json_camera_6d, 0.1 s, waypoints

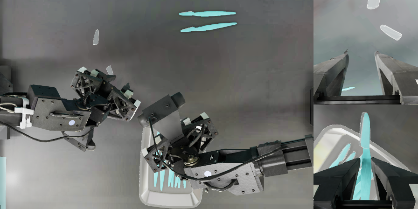R 35 57 759, -16 -27 95, 86 -52 0, 9. L -90 -51 819, 24 -33 91, -85 -52 4, 32. Camera 870, -2 -1 -100
{"right": {"position": [0.035, 0.057, 0.759], "rotation": [-0.493, -0.811, -0.313, 0.855, -0.518, -0.004], "gripper": 0.009}, "left": {"position": [-0.090, -0.051, 0.819], "rotation": [-0.463, 0.788, 0.407, -0.853, -0.521, 0.039], "gripper": 0.032}}

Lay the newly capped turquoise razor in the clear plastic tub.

{"right": {"position": [0.033, 0.072, 0.762], "rotation": [-0.350, -0.876, -0.332, 0.931, -0.363, -0.026], "gripper": 0.000}, "left": {"position": [-0.096, -0.056, 0.824], "rotation": [-0.354, 0.845, 0.402, -0.917, -0.398, 0.029], "gripper": 0.032}}
